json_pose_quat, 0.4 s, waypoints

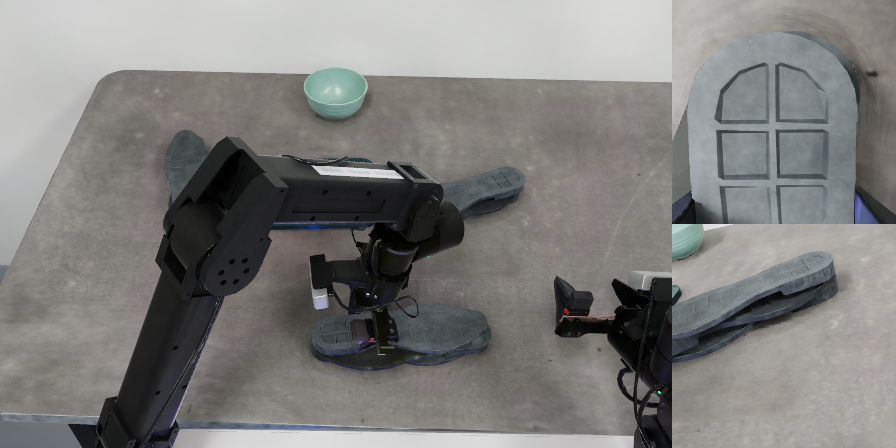R 235 -255 116, 93 26 -26, 19 -94 -29, 88. L 214 45 44, -3 25 -97, 99 12 0, 52. Camera -318 63 822, 68 1 -73, 2 -100 0
{"right": {"position": [0.235, -0.255, 0.116], "rotation": [0.173, -0.793, 0.010, -0.583], "gripper": 0.088}, "left": {"position": [0.214, 0.045, 0.044], "rotation": [0.096, -0.658, -0.742, -0.085], "gripper": 0.052}}

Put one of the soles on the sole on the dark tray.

{"left": {"position": [0.221, 0.046, 0.075], "rotation": [0.097, -0.676, -0.726, -0.079], "gripper": 0.012}}
